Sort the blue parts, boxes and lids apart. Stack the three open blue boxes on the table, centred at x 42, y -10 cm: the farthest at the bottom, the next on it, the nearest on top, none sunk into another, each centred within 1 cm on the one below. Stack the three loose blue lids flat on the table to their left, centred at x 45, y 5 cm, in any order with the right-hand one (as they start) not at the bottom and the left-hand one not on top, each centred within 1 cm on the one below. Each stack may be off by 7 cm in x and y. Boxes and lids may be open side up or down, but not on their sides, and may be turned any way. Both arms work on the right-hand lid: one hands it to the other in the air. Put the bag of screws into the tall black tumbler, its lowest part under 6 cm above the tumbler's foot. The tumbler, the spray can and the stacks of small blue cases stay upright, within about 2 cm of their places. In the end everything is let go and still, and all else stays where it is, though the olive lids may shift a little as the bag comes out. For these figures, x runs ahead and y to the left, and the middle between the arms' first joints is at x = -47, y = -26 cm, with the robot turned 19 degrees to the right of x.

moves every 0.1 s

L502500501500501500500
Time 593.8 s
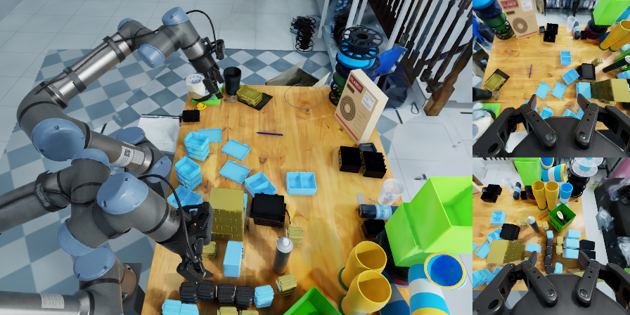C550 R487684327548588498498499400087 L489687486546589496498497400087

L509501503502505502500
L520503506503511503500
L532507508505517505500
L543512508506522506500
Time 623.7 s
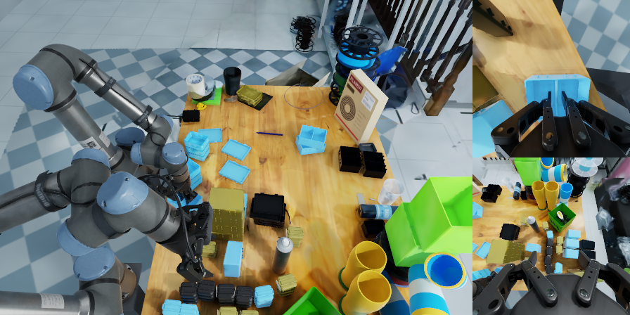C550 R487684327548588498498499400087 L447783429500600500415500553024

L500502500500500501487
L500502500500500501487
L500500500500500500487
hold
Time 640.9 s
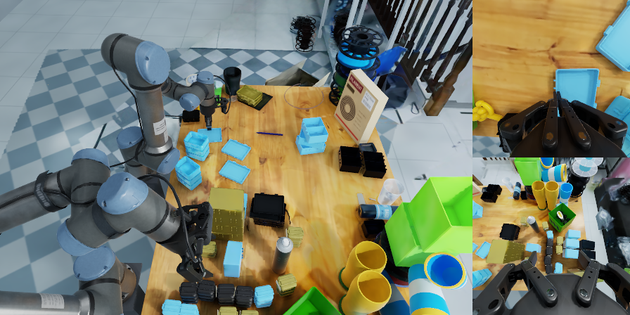C550 R487684327548588498498499400087 L466787539500600500509500400002

L500494501
L500488501
L500485501
L500483500
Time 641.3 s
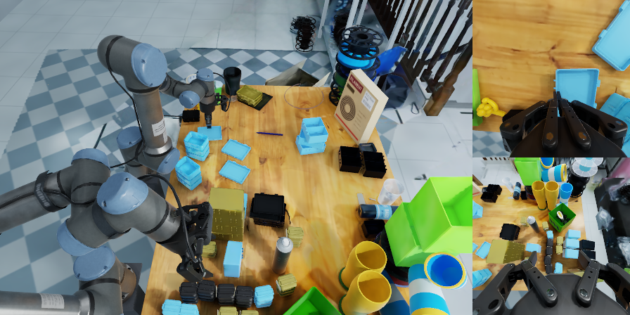C550 R487684327548588498498499400087 L466783539500600500509500400002

L500483500
L500483500
L500483501
L500483500
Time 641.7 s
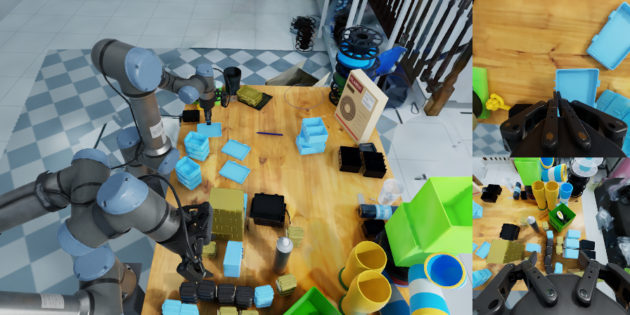C550 R487684327548588498498499400087 L466777539500600500509500400002

L500483500
L500488500
L500495501
hold
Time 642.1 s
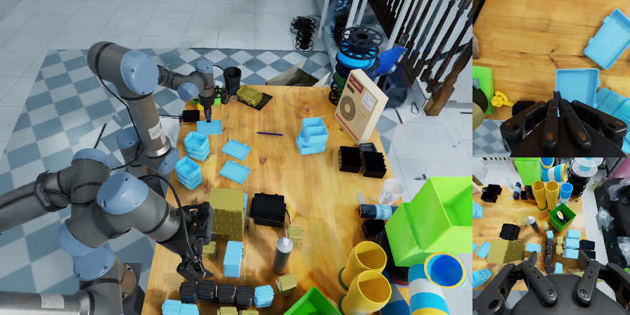C550 R487684327548588498498499400087 L466773539500600500509500400002

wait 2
L502499503
L509497508500498500498
L520493516500495500498
L532491523500491500498
L543489530500489500498
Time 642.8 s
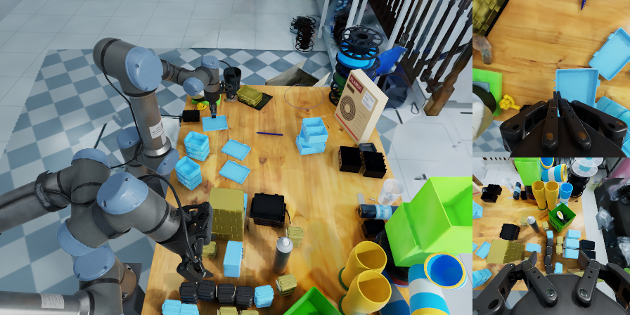C550 R487684327548588498498499400087 L474770545500600500516500401002

L553490534500487500498
L563490536500485500498
L571493536500483500498
L579496534500482500498
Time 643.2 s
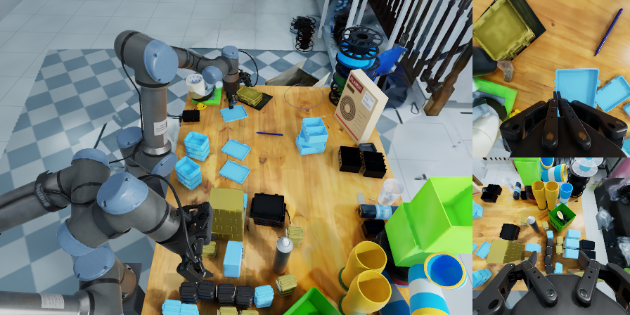C550 R487684327548588498498499400087 L497767558500600500535500406002

L584500530499481500498
L588504524499480500498
L590508517499480500498
L590513510500481501498
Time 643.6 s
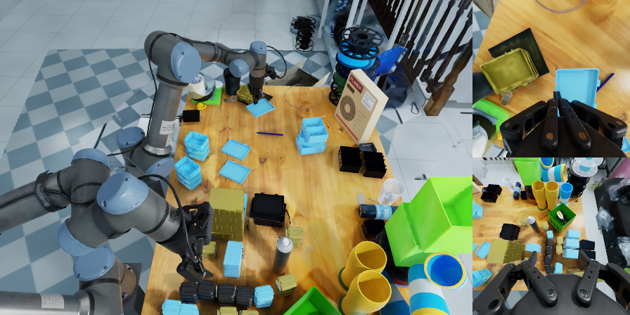C550 R487684327548588498498499400087 L529768567500600500557500418002

L587516504500482501498
L581519498500482501498
L574521492500483500498
L566521488500485500498
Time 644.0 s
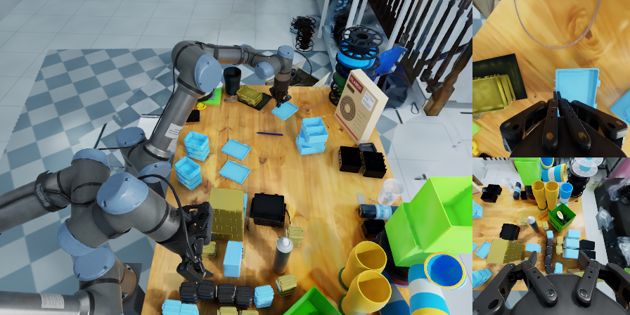C550 R487684327548588498498499400087 L558774567500600500574500432002

L556520486500487500498
L545518487500490500498
L532514489500492500498
L519510493500495500498
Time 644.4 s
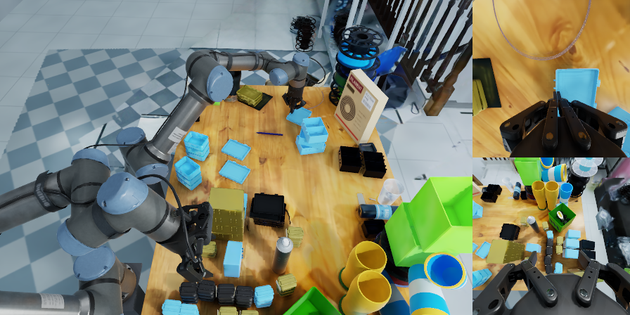C550 R487684327548588498498499400087 L574780563500600500581500442002

L508505496
L502503499
hold
hold
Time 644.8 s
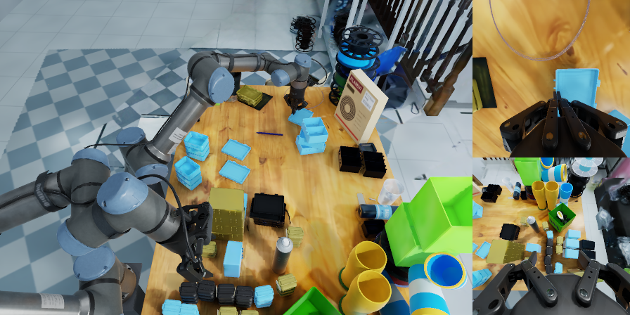C550 R487684327548588498498499400087 L575780562500600500582500443002

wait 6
L500505499
L500510499
L500514500
L499511500
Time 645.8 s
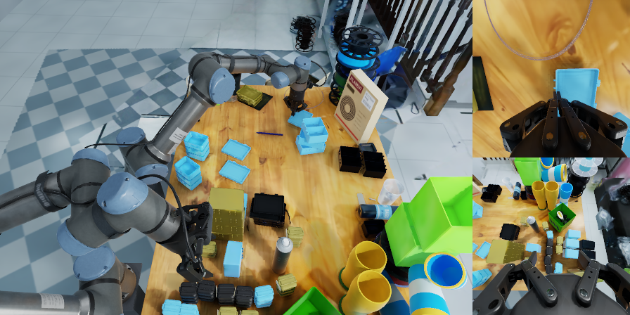C550 R487684327548588498498499400087 L575784562500600500582500443002

L499509500
L499507500
L500507500
L500506500
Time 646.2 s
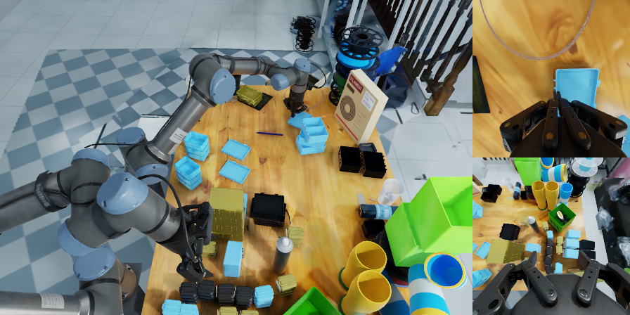C550 R487684327548588498498499400087 L575786562500600500582500443002

L499504500
L499502500
hold
hold
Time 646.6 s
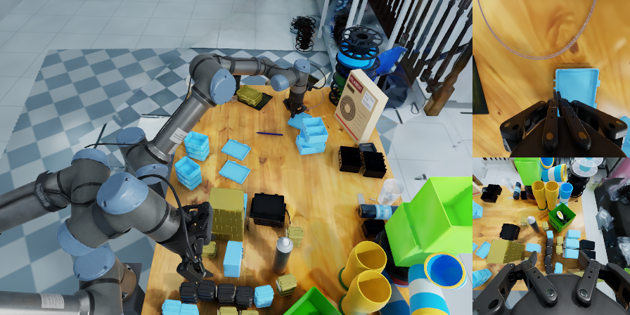C550 R487684327548588498498499400087 L575787562500600500582500443002

hold
L500500500
L500500500500500500523
L500500500500500500523
L500497500500500500523
